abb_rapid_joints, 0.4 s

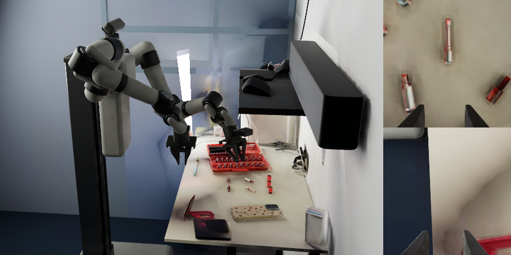R joints -66 92 -81 -125 7 18 -55, 302 -285 154, 0 17 -99, 100 -1 0, 22. L joints -18 -14 -38 -93 -23 81 -33, 510 -143 110, 34 -39 -85, -76 -65 -1, 26. Camera 489 -1752 825, -10 93 -34, 99 10 0
T_ROB_R: MoveAbsJ [-66.4,91.6,-81.0,-125.0,7.2,17.6,-54.8], vmax, fine, tool0;
T_ROB_R: g_MoveTo 22.0;
T_ROB_L: MoveAbsJ [-18.0,-13.9,-38.1,-92.8,-23.1,81.0,-32.8], vmax, fine, tool0;
T_ROB_L: g_MoveTo 25.9;

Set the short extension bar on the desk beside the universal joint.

T_ROB_R: g_MoveTo 23.2;
T_ROB_L: MoveAbsJ [-18.0,-13.6,-38.2,-93.5,-22.8,80.6,-33.4], vmax, fine, tool0;
T_ROB_L: g_MoveTo 26.8;
